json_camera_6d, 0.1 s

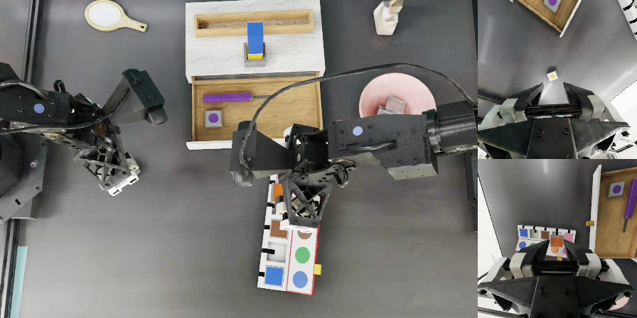R 69 53 715, -27 33 91, 7 -93 36, 31. L -201 -2 742, 9 23 97, 55 80 -25, 49. Camera 804, -4 -24 -97
{"right": {"position": [0.069, 0.053, 0.715], "rotation": [-0.961, -0.162, -0.223, 0.073, -0.930, 0.360], "gripper": 0.031}, "left": {"position": [-0.201, -0.002, 0.742], "rotation": [0.832, -0.552, 0.054, 0.547, 0.800, -0.247], "gripper": 0.049}}

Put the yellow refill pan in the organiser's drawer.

{"right": {"position": [0.070, 0.067, 0.730], "rotation": [-0.981, -0.159, -0.110, 0.107, -0.921, 0.374], "gripper": 0.021}, "left": {"position": [-0.204, 0.001, 0.762], "rotation": [0.825, -0.557, 0.098, 0.564, 0.797, -0.217], "gripper": 0.051}}
